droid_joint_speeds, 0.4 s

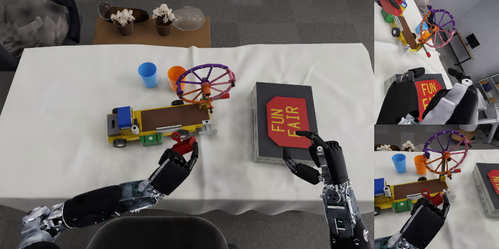R joints 10 -35 -11 -124 14 -5 3, 322 -283 201, 77 60 -22, 51 -38 77, 43, tips 28 8 145, 17 73 142, 2 26 75, -14 30 76, -32 34 79. L joints -38 30 -60 -111 -117 24 -22, 339 -16 124, 91 -33 -25, -8 -73 68, 73, tips -16 0 142, -7 95 137, 6 33 70, 22 35 69, 39 39 69. Camera 112 -23 772, 42 0 -91, -1 -100 0

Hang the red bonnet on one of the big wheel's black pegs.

[0.00, 0.00, 0.00, 0.00, 0.00, 0.00, 0.00, 0.49, 0.000, 0.000, 0.000, 0.000, 0.000, 0.000, 0.000, 0.000, 0.000, 0.000, 0.000, 0.000, 0.000, 0.000, 0.000, -0.13, -0.15, -0.14, 0.23, -0.33, -0.07, -0.12, 0.74, 0.000, 0.000, 0.000, 0.000, 0.000, 0.000, 0.000, 0.000, 0.000, 0.000, 0.000, 0.000, 0.000, 0.000, 0.000]
